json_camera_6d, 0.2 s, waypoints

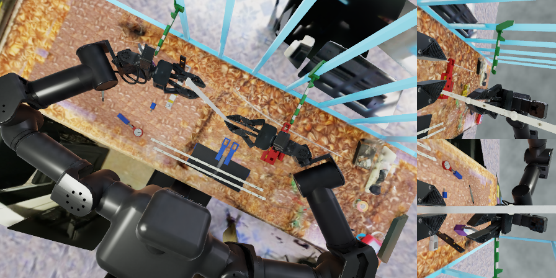R 71 -63 697, -85 -43 31, 45 -89 -3, 11. L -28 -169 706, 92 30 26, -29 95 -10, 29. Camera 996, 0 2 -100
{"right": {"position": [0.071, -0.063, 0.697], "rotation": [-0.287, -0.111, -0.952, 0.446, -0.895, -0.030], "gripper": 0.011}, "left": {"position": [-0.028, -0.169, 0.706], "rotation": [0.274, -0.020, -0.962, -0.288, 0.952, -0.101], "gripper": 0.029}}

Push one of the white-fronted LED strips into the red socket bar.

{"right": {"position": [0.071, -0.070, 0.695], "rotation": [-0.212, -0.085, -0.974, 0.447, -0.894, -0.019], "gripper": 0.000}, "left": {"position": [-0.020, -0.158, 0.716], "rotation": [0.216, -0.009, -0.976, -0.343, 0.935, -0.085], "gripper": 0.030}}
